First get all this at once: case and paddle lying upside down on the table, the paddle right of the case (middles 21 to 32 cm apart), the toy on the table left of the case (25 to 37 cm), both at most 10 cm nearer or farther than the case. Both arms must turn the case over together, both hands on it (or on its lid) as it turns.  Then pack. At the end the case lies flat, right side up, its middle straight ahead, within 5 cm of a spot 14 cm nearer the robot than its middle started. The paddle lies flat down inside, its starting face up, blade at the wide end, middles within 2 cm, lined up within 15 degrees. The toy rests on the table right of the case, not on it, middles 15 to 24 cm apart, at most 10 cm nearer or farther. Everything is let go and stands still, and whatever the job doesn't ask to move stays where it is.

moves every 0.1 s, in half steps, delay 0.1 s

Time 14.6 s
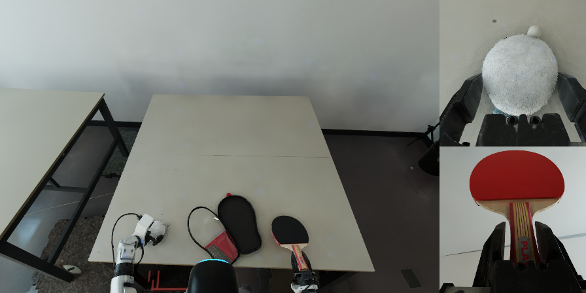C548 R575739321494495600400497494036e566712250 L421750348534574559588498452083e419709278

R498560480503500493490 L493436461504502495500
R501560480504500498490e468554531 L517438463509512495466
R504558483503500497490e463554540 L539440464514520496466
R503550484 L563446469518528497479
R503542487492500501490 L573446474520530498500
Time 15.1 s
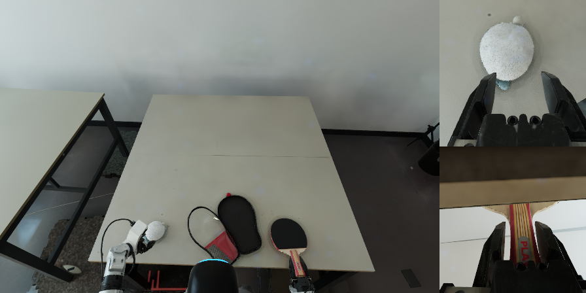C548 R574747319494485599400501494036e560722255 L426740339541570558582499442051e416704268

R503532490489498501490 L559460484517524498500
R503530493490500502523 L559464481514522498500
R501532493490500502523 L565466473514524498500
R501528493490500502520 L556472475511520499500
R500516497493498502500 L557470477513522500500
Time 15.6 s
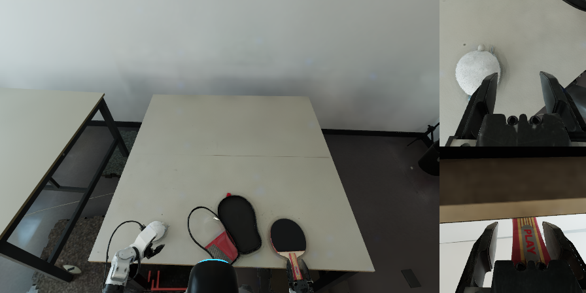C548 R575750318495488599400500495057e558724257 L438734334550566556571505430050e416703263

R498512499493498502500 L563468473514524498500
R497510500493498502500 L554474474511520499500
R498490486489498501500 L557472471511522499500
R496472473482496501500 L561472469511524499500
R490470477484494500500 L554478471510520498500
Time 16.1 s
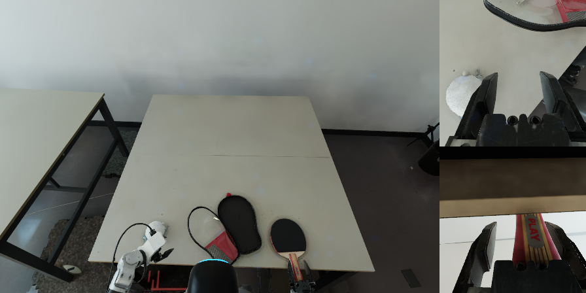C548 R577748315496494600400501496058e561720255 L450728329559561553558513420050e416702260

R481462498487494513500 L557476471510520498500
R487456507486498524500 L562474468510522498500
R489464507484498523500e547422505 L552478470507520498500
R487460516482500529500e543418519 L528490481528534520500
R496450517479502532500 L509500492553550540500
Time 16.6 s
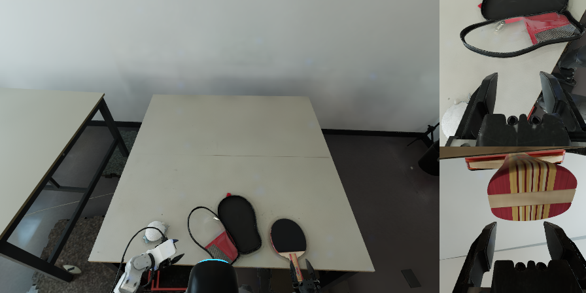C548 R575736316493503600401488493057e571702250 L461722324566557548539529412050e417703259

R494464511481504572500 L503504497572564558500
R495486509486508607500 L501508496575568560500e502504494
R500502503490514631500 L499510494575568563500e502504501
R500502503490512633500 L501510493574570562500
R499500504492510635500 L501510493574570562500
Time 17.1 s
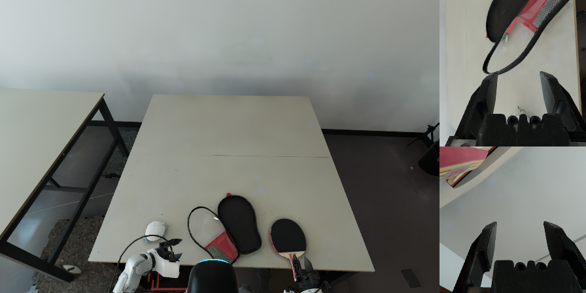C548 R574733317493508599439421503058e575690252 L462721324564559550473578443050e417705259

R499498504493510636500 L501510493574570562500
R497498503493510636500 L515526497554548538500
R500500500492510635500 L530542501533526516500
R498500499491508626500 L537550504517512501500
R500500497494506610500 L536544503514510498500
